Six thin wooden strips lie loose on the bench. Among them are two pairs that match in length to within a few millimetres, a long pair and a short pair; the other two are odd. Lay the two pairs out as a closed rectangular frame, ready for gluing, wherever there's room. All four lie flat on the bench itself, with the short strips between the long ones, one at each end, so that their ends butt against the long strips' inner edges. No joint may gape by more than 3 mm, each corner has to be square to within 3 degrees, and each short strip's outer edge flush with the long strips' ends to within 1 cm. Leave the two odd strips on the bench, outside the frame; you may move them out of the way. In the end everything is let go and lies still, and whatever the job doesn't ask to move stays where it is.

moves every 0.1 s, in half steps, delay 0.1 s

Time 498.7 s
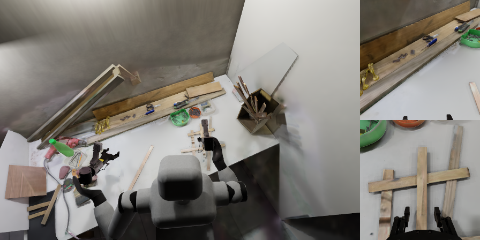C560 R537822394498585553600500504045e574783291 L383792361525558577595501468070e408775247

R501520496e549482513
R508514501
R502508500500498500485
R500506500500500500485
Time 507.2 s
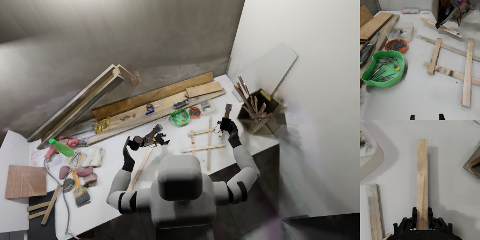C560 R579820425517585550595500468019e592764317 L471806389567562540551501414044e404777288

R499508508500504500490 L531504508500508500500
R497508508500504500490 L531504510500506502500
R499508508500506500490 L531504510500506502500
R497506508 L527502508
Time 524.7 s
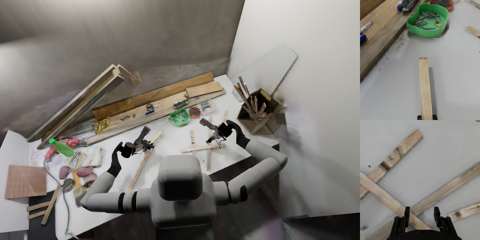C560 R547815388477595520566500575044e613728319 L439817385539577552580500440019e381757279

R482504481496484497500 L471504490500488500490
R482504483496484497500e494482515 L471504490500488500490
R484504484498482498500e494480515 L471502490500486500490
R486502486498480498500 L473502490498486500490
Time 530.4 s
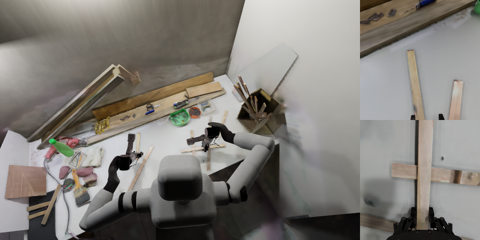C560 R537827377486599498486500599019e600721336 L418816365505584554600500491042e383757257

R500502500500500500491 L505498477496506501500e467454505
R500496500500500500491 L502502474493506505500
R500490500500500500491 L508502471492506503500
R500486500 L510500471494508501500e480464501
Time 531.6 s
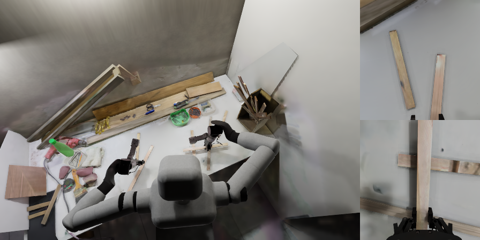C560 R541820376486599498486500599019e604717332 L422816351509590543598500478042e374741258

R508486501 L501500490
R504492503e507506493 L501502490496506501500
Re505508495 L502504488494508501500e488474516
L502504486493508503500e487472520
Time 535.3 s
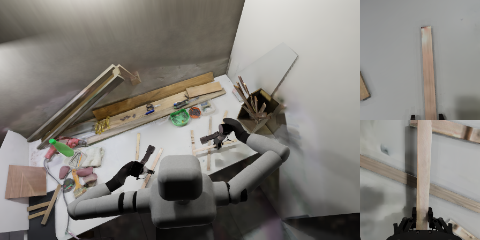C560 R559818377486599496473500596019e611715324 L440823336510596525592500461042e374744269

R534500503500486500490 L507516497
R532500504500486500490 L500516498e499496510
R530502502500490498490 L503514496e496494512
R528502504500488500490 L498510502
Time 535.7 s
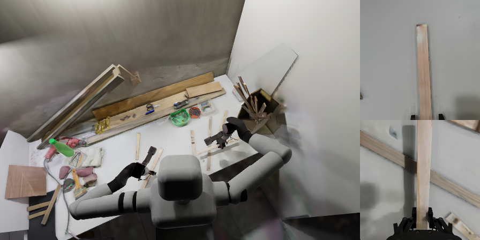C560 R565818378487599495464500593019e612715322 L442826335511596525592499461042e374746270

R530500502500486500490 L498508502
R534500503500486498490 L500506502
R526500502500490500490 L502504500
R526502504500488500490 L502504500500500500486
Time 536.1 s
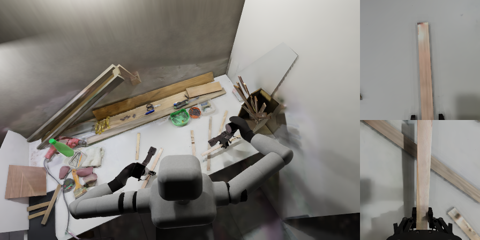C560 R570818378487599494455500589019e613715321 L441828336511596525592500461042e374746271

R530502502500484500490 L502504500500500500486
R532504503500484500490 L502504500500500500490e497494510
R532506503500482498490 L502502500500500500477e497490510
R532508503498478498490 L498502500500500500479
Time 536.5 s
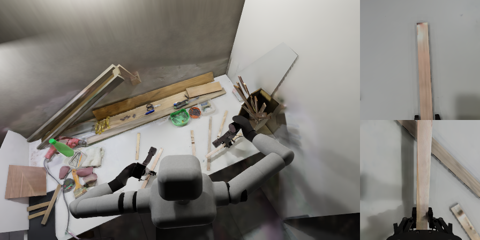C560 R576819379488599493443500582019e613715321 L441828336511596525592500461022e374745271

R524506501498480500490 L498500500500500500487
R522512501500476500490 L499492504500500500489
R522518499500470500490 L499486508500500500489
R516516498498480500490 L501486510502500500489
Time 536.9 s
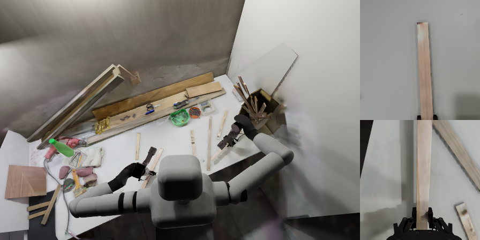C560 R580820379490599491431499572019e613715321 L441828336511596525592499461020e374745272

R508512499498488500490 L500486514
R504512499500490500490 L502484514
R504512499500490500490 L503480519
R502512498498490500490 L503482519
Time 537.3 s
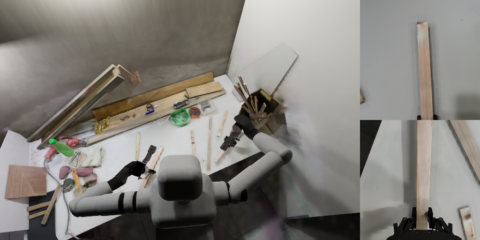C560 R583822379491599490423499564019e612715323 L441825338510596525592500462020e374745273

R502510498498492500490 L506484517e497494520
R500508498 L505490511e495490518
R500508498 L499490508
R500510498 L497488504
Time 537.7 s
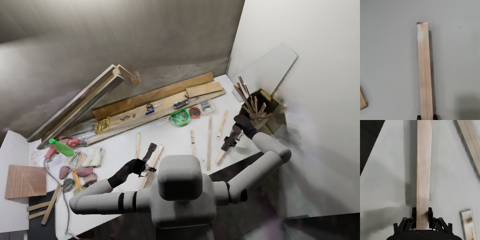C560 R583823379491599489421500562019e611716324 L442822340511596525592500462020e374744276

R502512498500498498490 L499486504
R500510498 L499486506
R498510498 L499486506
R498510498 L499488504
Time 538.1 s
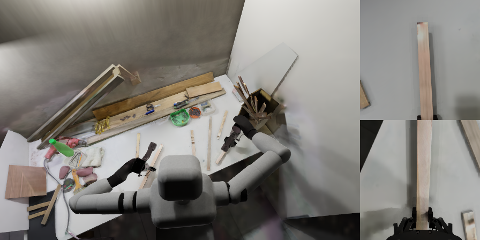C560 R583825379492599489421500561019e611716324 L442820341511596525592500462020e373744276

R501508496 L499490504
R500510498 L500494502e494486511
R500512498 L500496502e494486511
R500512498
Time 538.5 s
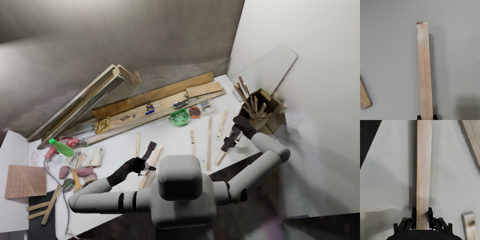C560 R583826379492599489421500561019e611717324 L442819341511596526592500462020e373742277

R500512498
R500512498
R501512496
R500512498
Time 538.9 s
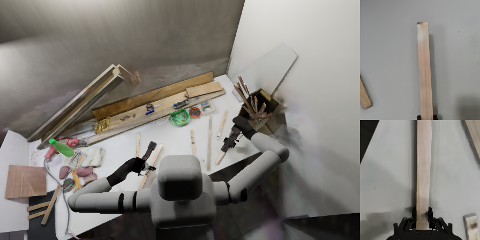C560 R583827379492599489421500561019e610717325 L442819341511596526592500461020e373742277

R500512498
R500508498
R500506498 Le497492508
R500504498 Le497492508
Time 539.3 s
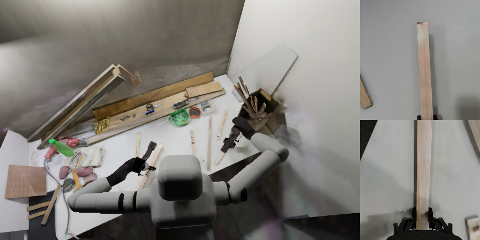C560 R583829379492599489421500561019e610718325 L442819341511596526592500462020e373741278

R500504498
R498504498
R498504498
R500504498
R500504498
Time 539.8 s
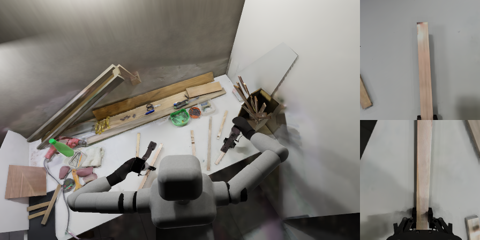C560 R583829379492599489421500561019e610718326 L442819341511596526592500461020e372741278

R500504498
R499504496
R499504496
R501504496
R501504496
R500498498500498502514 L507500509500510502490
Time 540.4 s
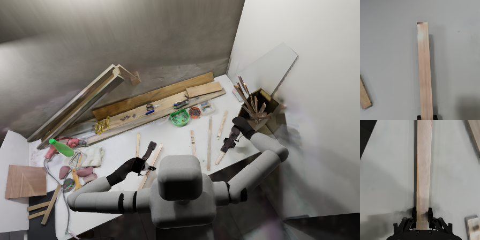C560 R583829380492599489421500561019e610718325 L442819341511596526592500461020e373741279

R498494498500498502511 L514500518500518502490
R500486498500500500513 L521500525502518500490
R498478498498500500506 L521500525502516500490
R496474501 L521500525502516500490
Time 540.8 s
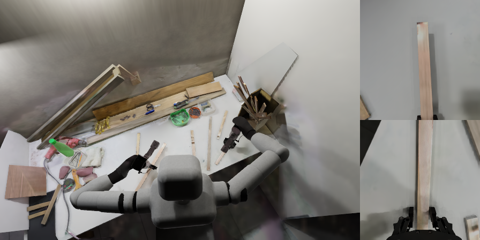C560 R583827379492599488420501561033e611717325 L445819345513596524587501450020e374744282

R495474505 L520500527502516502490e509504538
R497476506502498500500 L517500523500514502490e505494537
R491480505502496502511 L515498524502514502490
R487482506500494502511 L514498528502512500490
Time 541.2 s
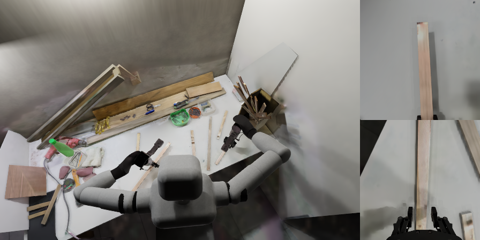C560 R582823379492599488419500559037e611716324 L448819349514596523581502442020e376745288

R485482508500494502507 L518500527502512500490
R482482510500494502500 L518500527502512502490e509492540
R483482508500494502500 L521500525500512500490e508486544
R481482507500494500500 L516498531502512502490
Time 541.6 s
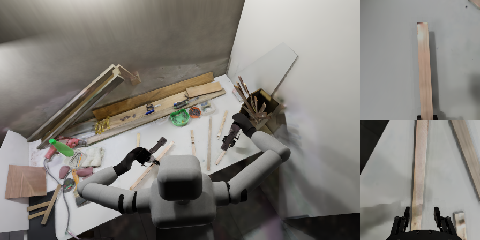C560 R580820380491599487418500557044e610715325 L452819353516596522577502436020e378746293

R480486509498494500500 L514498530502512502490
R476488511498492502500 L518500527502512500490
R478490511500494502500 L516500527502510500490e509480540
R480490509500494502500 L517500525500510502490e508472544
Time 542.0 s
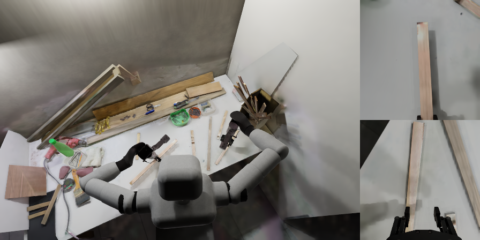C560 R576818381492599485415501552044e609714327 L456819358518596521570503429020e380745300

R480492509500494502500 L512498532502510502490
R480492509 L512498528504510503490
R480494509500494500500 L513500524502510502490
R480494509500494500500e483488518 L514500526500510500490e511472538
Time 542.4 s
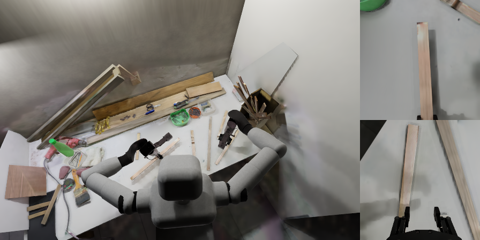C560 R573817382492598485413500550044e607714329 L458819363518596521566504425020e382741307

R479494509500494502500e481486518 L514500530502510500490e512462542
R483496508498494500500 L509498534504510503490
R483496508498494500500 L512498530502512502490
R485498506 L511498524502508502490
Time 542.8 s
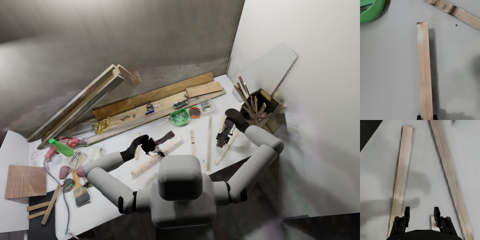C560 R569816384492598483411500546044e604712333 L461819369520596520559504420020e384736314

R487498506500496502500 L511498524502508502490e514470530
R483500506 L512500526502510500490e515462534
R479500507498496502500 L509498534502510502490
R479500507498494500500 L508500531502510502490
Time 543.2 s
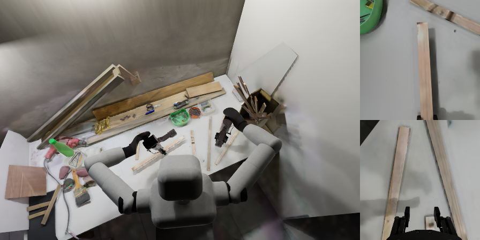C560 R566816385491598482410500544044e602712334 L463819374520596519554505416020e387731319

R481500507500494500500 L512500530502510500490
R487500504 L507500519502506500490e515476522
R487500504500496502500e484490512 L507498521502508502490e517472525
R483500506498494502500e482490516 L506498527502510502490
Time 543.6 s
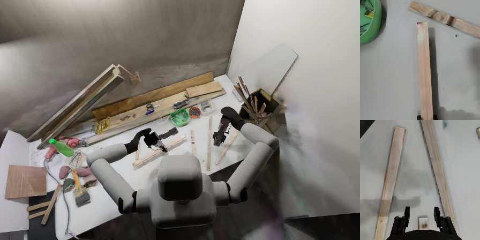C560 R563816385491598482409500541044e599712337 L465819377521596518549505413020e390728324

R485498508498494500500 L509498534502510502490
R485498508498494500500 L508500531502510502490
R483500504 L508500527504510501490
R483500506500494500500 L508500527502510500490
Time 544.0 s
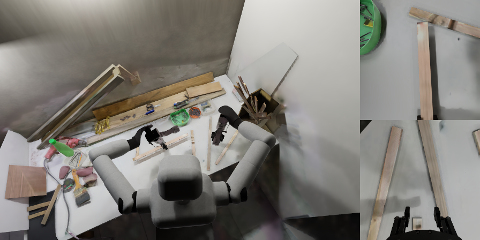C560 R560816387492598480407500537044e596712339 L466819383522596518544506410020e394725328

R483500506500494500500 L508502527502510502490e525478524
R483500506498494502500 L509500534504512503490e527478524
R481502505498494502500 L508500531502512502490
R487502504 L505498525502508502490
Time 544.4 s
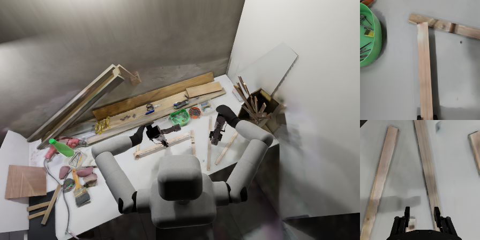C560 R557816388493598479406500533044e593712341 L468819389523596516536507407020e398721332

R486502502498494500500 L505500525502508500490
R485502504498492502500 L506500527502512500490
R481502505498492502500 L506500531502512502490
R485504506498494502500 L508500531502512502490
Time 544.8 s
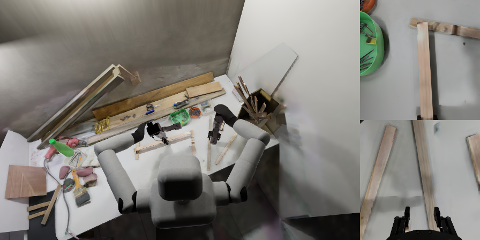C560 R555817389493597478404500529044e590713343 L469819393524596515529508405020e402720334

R485504504498492500500 L506500531502512500490
R487506504498490500500 L505500533502514500490
R485508504498488502500 L503502533504514503490
R488508502498492502500 L504502527504512503490
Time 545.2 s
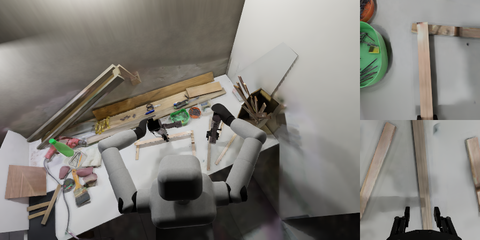C560 R552817389495597476403500523044e587714345 L470819399526596514521509403020e407719337

R492508501498494500500 L505502525502510500490
R494508501498492500500 L504502531502512500490
R496510501498492502500 L503502533502512502490
R494510501498492502500 L504504531502512502490
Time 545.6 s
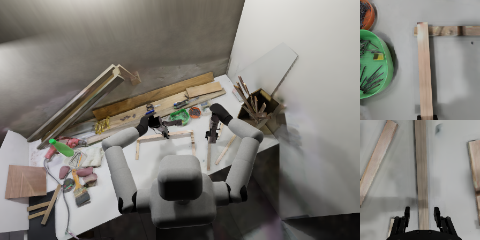C560 R551819390496596474402500517044e584716346 L471819405527596513511510401020e412720339

R496510501498492500500 L504506529502514500490e525518510
R494508501498494502500 L503508525502512500490e521518507
R496506501 L507508523
R498504502 L507508523502500500490
